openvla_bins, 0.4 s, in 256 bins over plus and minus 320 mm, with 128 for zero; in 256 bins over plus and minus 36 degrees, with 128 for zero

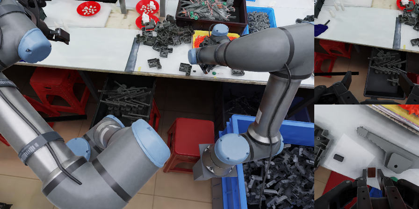R 312 -214 1165, 1 48 88, 94 -30 15, 23. L -390 -240 710, -1 -1 100, 100 -2 1, 88. Camera 943, -1 -48 -88

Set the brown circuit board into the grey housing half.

128 129 130 128 128 128 68 128 128 128 128 128 128 255
